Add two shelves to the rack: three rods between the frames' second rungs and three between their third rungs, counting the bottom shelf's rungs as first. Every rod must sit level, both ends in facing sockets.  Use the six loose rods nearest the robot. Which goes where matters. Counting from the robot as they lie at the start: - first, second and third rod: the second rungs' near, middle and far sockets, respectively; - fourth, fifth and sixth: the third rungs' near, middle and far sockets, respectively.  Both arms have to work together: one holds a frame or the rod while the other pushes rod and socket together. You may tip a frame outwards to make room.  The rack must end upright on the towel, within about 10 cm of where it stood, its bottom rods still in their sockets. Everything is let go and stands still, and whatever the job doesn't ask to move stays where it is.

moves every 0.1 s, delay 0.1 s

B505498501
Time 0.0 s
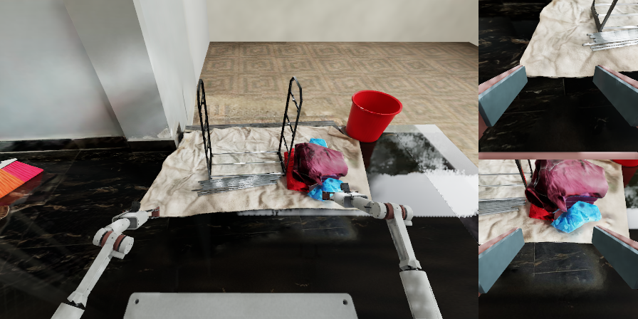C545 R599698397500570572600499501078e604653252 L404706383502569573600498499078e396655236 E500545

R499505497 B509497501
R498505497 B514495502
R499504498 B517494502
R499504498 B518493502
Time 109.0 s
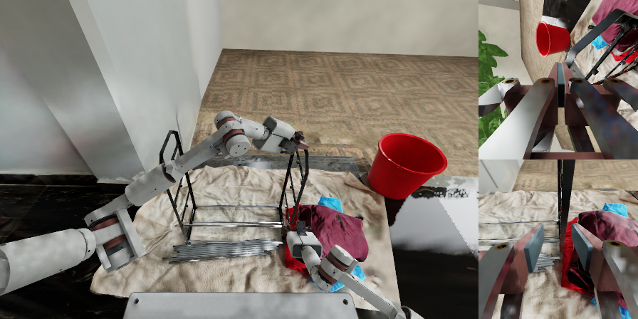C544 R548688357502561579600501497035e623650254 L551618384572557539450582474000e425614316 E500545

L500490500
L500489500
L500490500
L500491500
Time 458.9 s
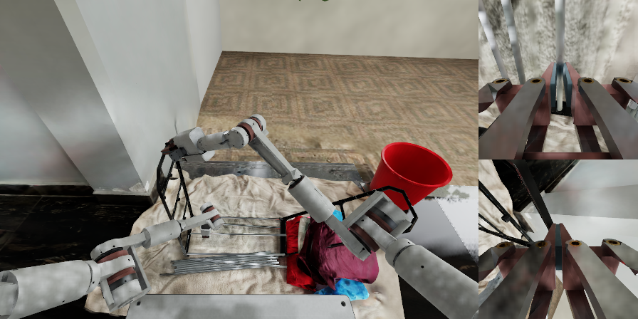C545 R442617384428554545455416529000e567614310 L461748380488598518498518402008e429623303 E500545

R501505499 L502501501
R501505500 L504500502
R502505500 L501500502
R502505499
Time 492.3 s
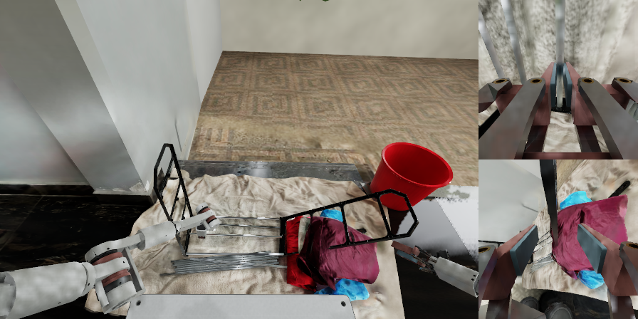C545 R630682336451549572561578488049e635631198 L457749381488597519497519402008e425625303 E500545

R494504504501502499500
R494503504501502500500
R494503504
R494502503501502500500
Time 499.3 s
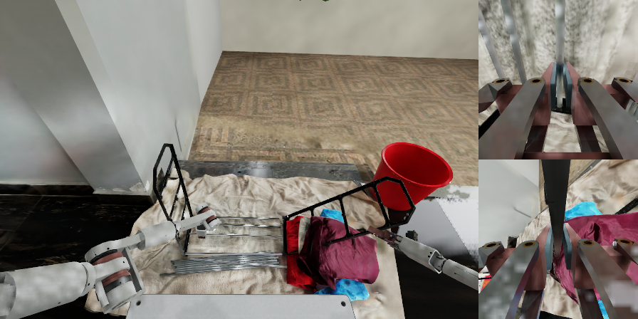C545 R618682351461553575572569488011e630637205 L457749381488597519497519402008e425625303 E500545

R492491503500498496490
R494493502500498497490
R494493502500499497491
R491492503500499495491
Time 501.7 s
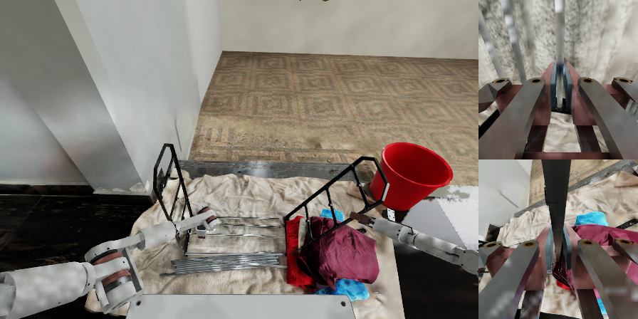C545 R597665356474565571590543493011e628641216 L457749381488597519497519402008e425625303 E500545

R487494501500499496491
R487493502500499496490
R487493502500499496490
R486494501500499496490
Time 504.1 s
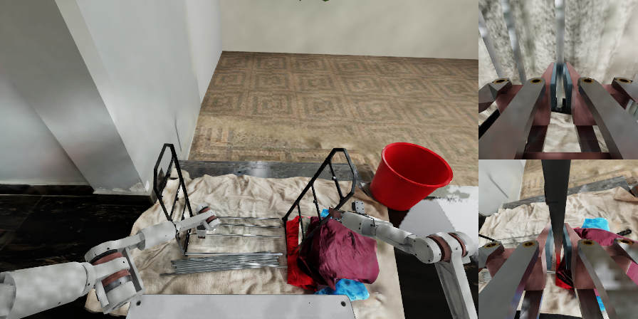C545 R578659357486570570597523497011e615647229 L457749381488597519497519402008e425625303 E500545

R496498500500500499490
R496498501
R496499501500500499490
R496499500
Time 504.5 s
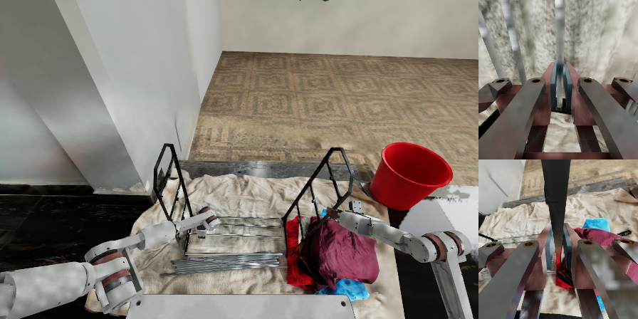C545 R577659357487570570598521497011e614648230 L457749381488597519497519402008e425625303 E500545

R496499500
hold
hold
hold
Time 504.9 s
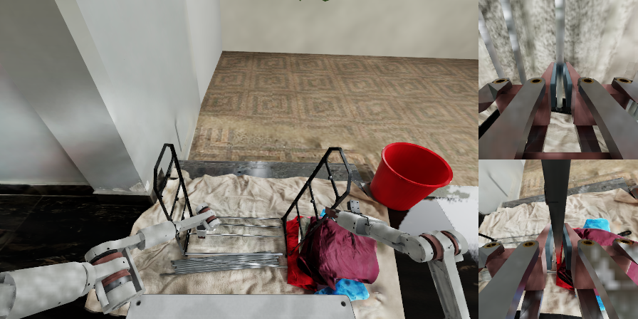C545 R576659357487570570598521497011e612648231 L457749381488597519497518402008e425625303 E500545

hold
R495499500500500498490
R490498500500500497490
R487497500500499497490
R487497500500500497490
R487497501500500497490
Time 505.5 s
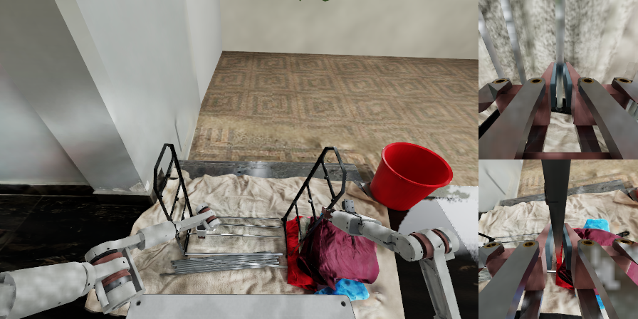C545 R572658357491571570599516497011e609649233 L457749381488597519497518402008e425625303 E500545

R486498501500500497490
R487498500
R486498500500500498490
R487498500500500497490
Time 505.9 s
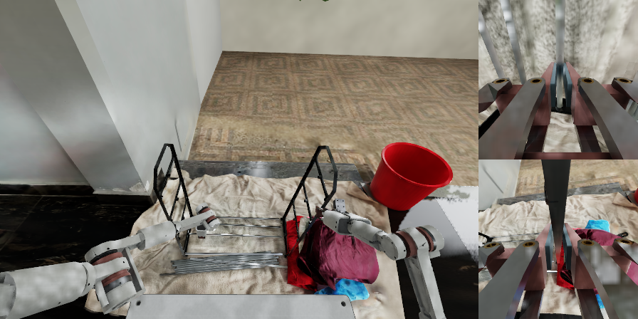C545 R566657357494571570599512497011e604649236 L457749381488597519497518402008e425625303 E500545

R486498500500499497491
R492499500
R493499500500500499490
R492500500500501498490
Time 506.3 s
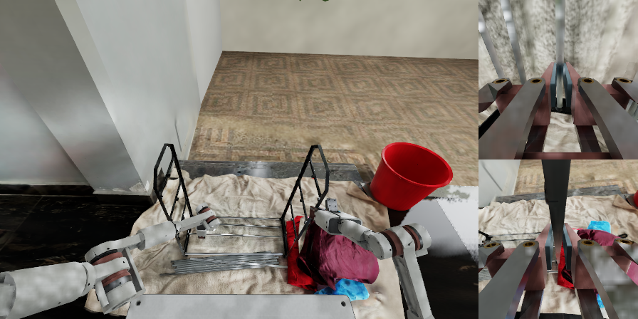C545 R563657357496571570600508497011e600650238 L457749381488597519497518402008e425625303 E500545

R491499500
R492499500500500498491
R493499500
R492499501500499499491
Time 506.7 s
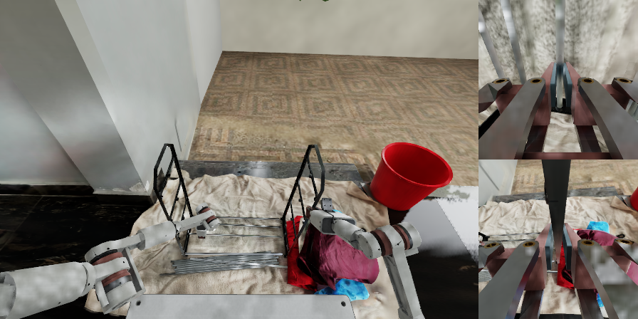C545 R559656357498571570600506497011e596650239 L457749381488597519497518402008e425625303 E500545

R494500500e489500500
R494500500500500499490e489500499
R494500500
R495499500500500499490
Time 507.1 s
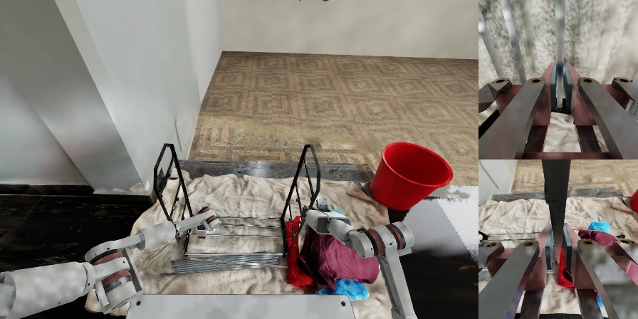C545 R557656357499572570600504497011e593650239 L457749381488597519497518402008e425625303 E500545

R496500500
R496500500500500499491
R496500500
R495500500500500499490
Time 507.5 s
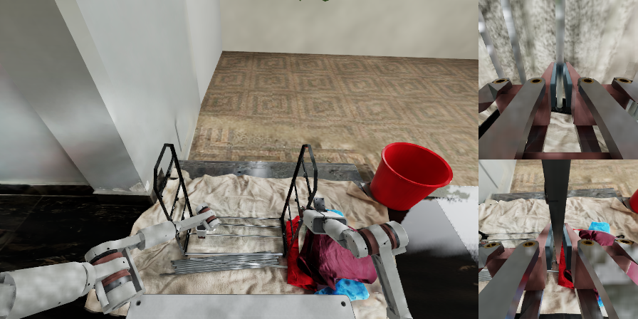C545 R555656357500572570600503497011e592650240 L457749381488597519497518402008e425625303 E500545

R496500500
R496500500500500499490
R496500500
R495500500500500499490
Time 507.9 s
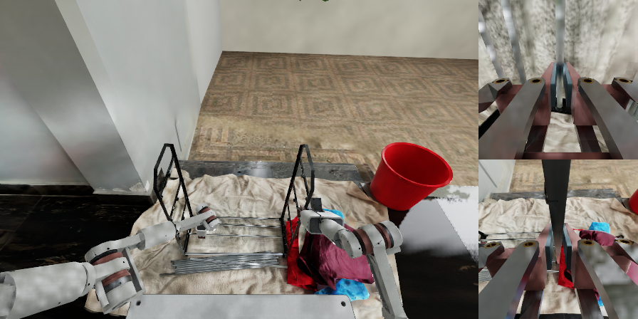C545 R554656357501572570600501497011e590650241 L457749381488597519497518402008e425625303 E500545

R496500500
R497499500
hold
Re495500498
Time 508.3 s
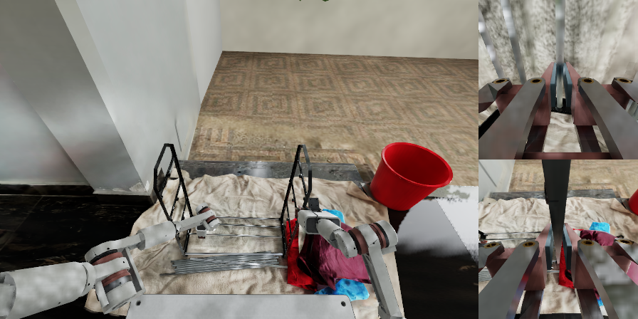C545 R553656357502572570600500497011e589650241 L457749381488597519497518402008e425625303 E500545

Re495500498
hold
hold
hold
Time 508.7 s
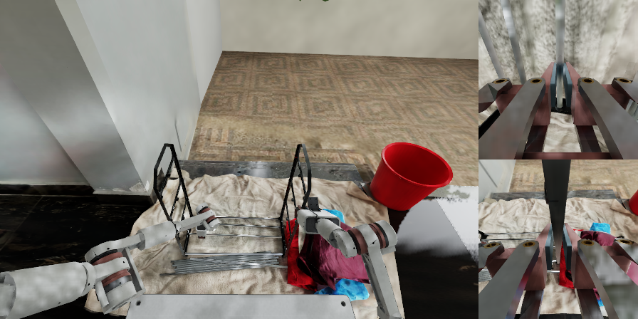C545 R552656357502571570600500497011e588650241 L457749381488597519497518402008e425625303 E500545

L500500500500500500517
L500500500500500500517
L500500500500500500514
hold
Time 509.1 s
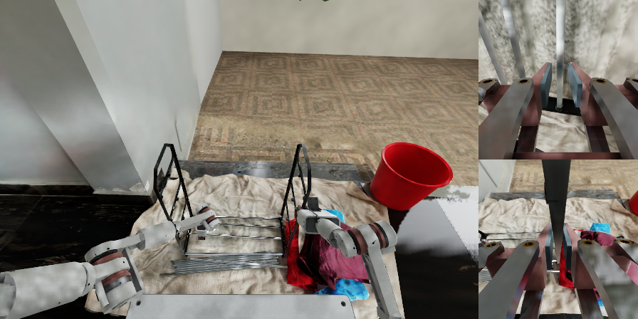C545 R552656357502571570600500497011e588650241 L457749381488597519497518402023e425625303 E500545

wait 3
L500499500
L500498500
L501493499
L502488497
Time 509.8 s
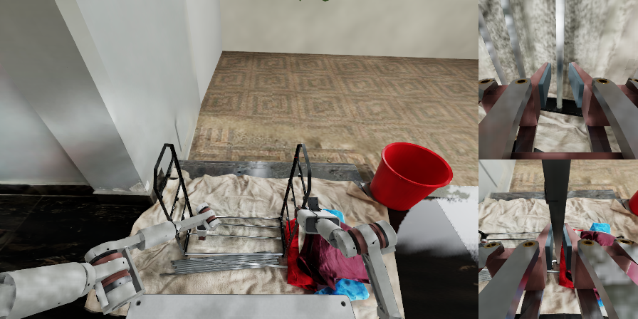C545 R552656357502571570600500497011e588650241 L458748380488598519497518402023e424626302 E500545

L501490498
L502490498500501500540
L504487498500501500540
L505487499501500499540
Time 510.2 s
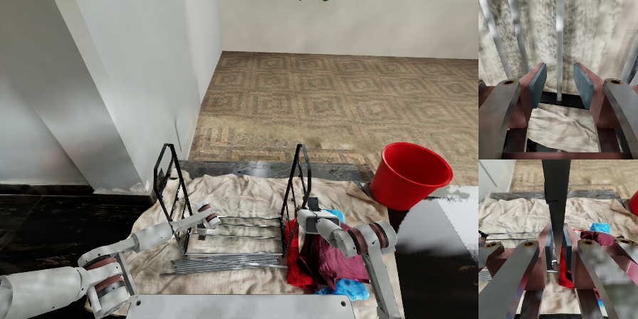C545 R552656357502571570600500497011e588650241 L459743379488598519496518402053e420628300 E500545

L504488499501500499525
L505490499500500499513
L508489500500501499505
L509488500
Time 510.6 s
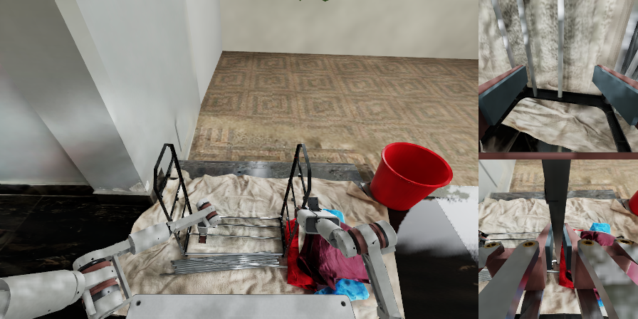C545 R552656357502571570600500497011e588650241 L461738379490598519497519402077e418629299 E500545

L508489500501500499500e501504495
L507491500e501504495
L507492499500500499500
L508489500500501499500
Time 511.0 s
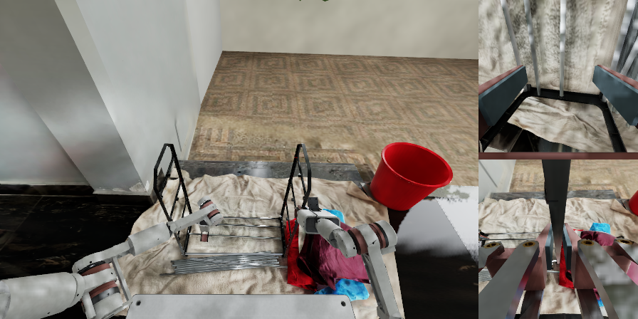C545 R552656357502571570600500497011e588650241 L464734379490597520497520402077e418630298 E500545

L509488501501501498500
L509489501
L506492500
L507491500500501499500
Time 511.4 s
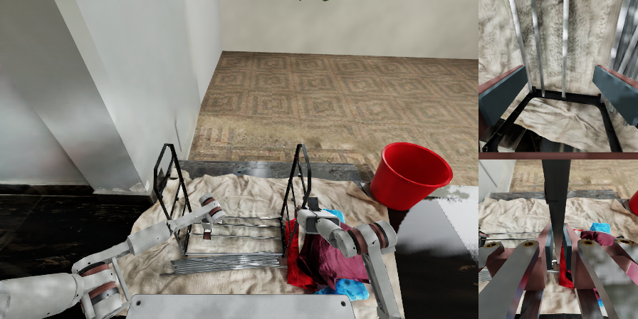C545 R552656357502571570600500497011e588650241 L467730379492598521496520402077e418630298 E500545

L508489500
L509488500501501499500
L509488500
L507491500500500499500
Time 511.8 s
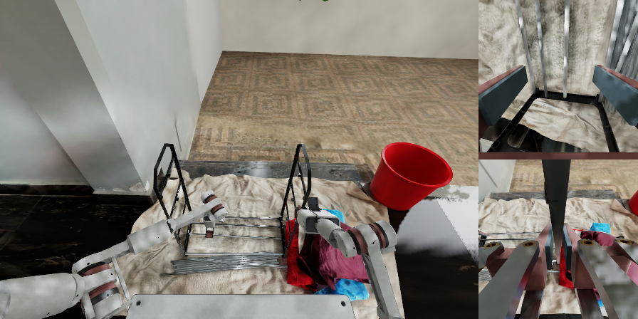C545 R552656357502571570600500497011e588650241 L471725379494598521495521402077e418630298 E500545

L503496501
L501499500
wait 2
L513502499501500497500e502502497
L546508495504500489500e511507489
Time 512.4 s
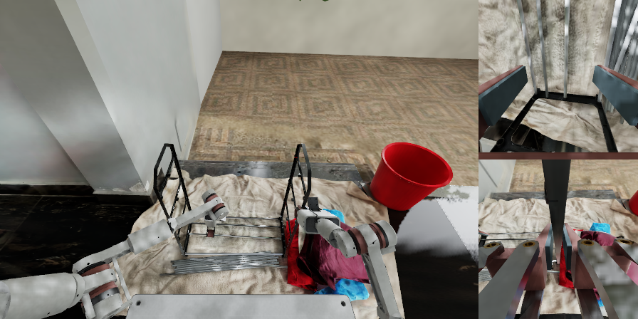C545 R552656357502571570600500497011e588650241 L474724379496597522495522403077e420631296 E500545

L583512488506500480500e522511480
L606509479506499475500e529512474
L609500475505499474500e531510473
L593493476504499477500e527507476
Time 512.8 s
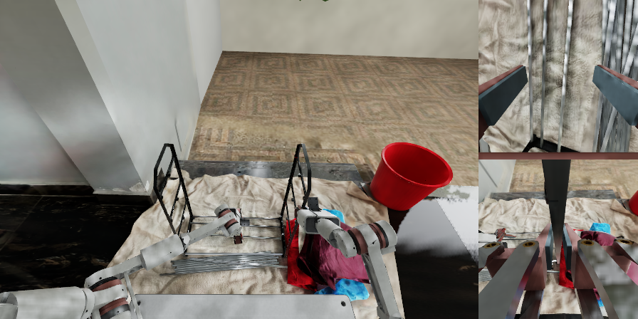C545 R552656357502571570600500497011e588650241 L515727373529590532506531405077e428634289 E500545

L558493483502499485500e517504484
L522497491500500495500e507501494
L504500497
L500500500
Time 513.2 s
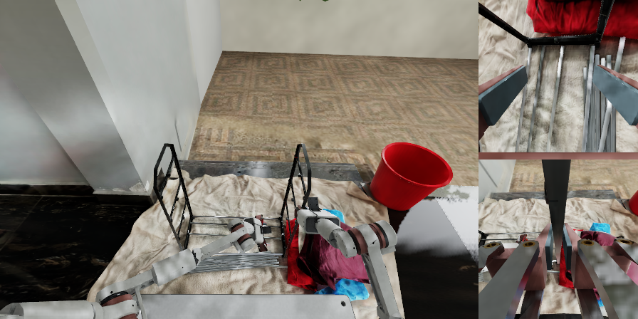C545 R552656357502571570600500497011e588650241 L530725368541585533510532406077e434636284 E500545

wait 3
R500499500
R500498500
R500497500
R500498499
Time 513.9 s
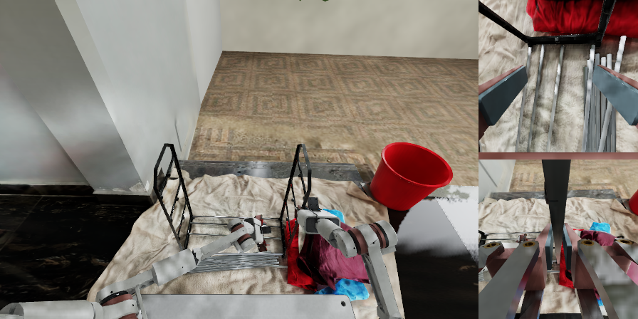C545 R552656357502572570600500497011e588650241 L530725368541585533510532406077e434636284 E500545

R500500498
R500500497500500499491
R500500497
R499500497
